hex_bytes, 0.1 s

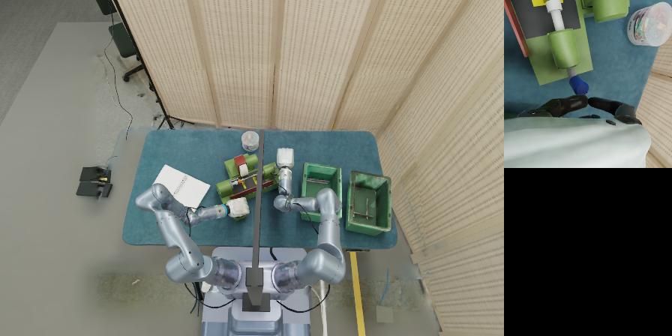R 124 1222 719, -6 94 34, -18 -34 92, 0, tips 2 108 95, -19 115 128, -26 79 87, -42 75 79, -59 69 78. L -84 1311 465, -6 100 7, 99 5 12, 17, tips 1 94 113, 21 114 143, 30 69 105, 44 68 91, 58 62 77. Camera 1407, -2 88 48, 100 2 0

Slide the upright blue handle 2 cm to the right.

8727E77FD800800800FFF80080080080080080080080080080080080080080080085B858802800800800FFF800800800800800800800800800800800800800800800
